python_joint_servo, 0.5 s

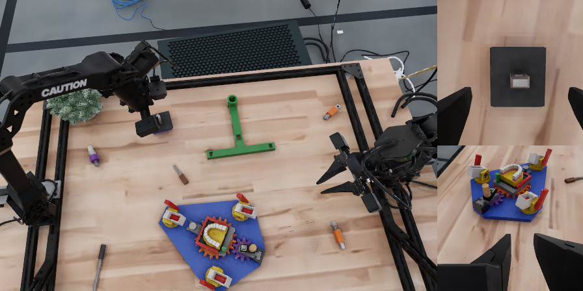R joints 15 24 24 -32 1 1, -48 -237 167, -18 82 -55, 98 21 0, 19. L joints 42 103 73 -46 9 30, 230 155 78, 5 -25 -97, -98 -19 0, 77. Camera -247 8 884, 41 -3 -91, -10 -99 -2
right.servo_j([0.256, 0.419, 0.416, -0.567, 0.018, 0.009])
right.gripper.move(0.019)
left.servo_j([0.741, 1.804, 1.276, -0.797, 0.153, 0.516])
left.gripper.move(0.077)

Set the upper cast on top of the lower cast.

right.gripper.move(0.018)
left.servo_j([0.730, 1.841, 1.250, -0.727, 0.150, 0.505])
